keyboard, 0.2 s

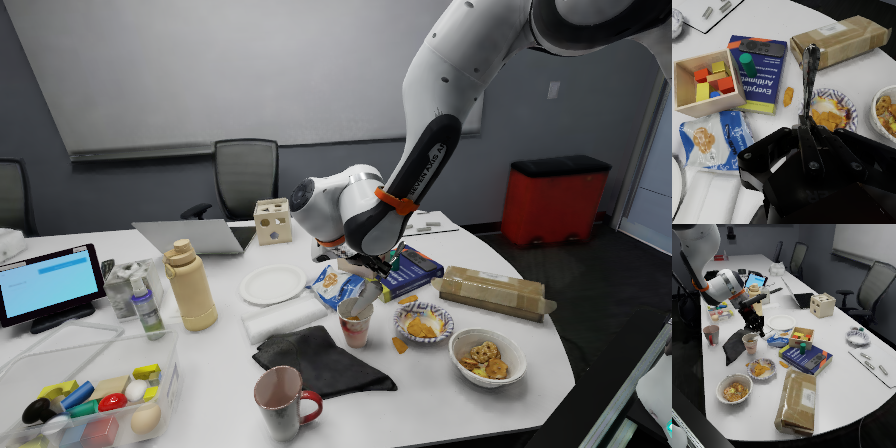R 86 464 694, 48 78 40, 61 2 -79, 7. Camera 630, -3 42 91, 100 7 0

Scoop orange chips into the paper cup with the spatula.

> a2 r3 s2 i2 l2 x6
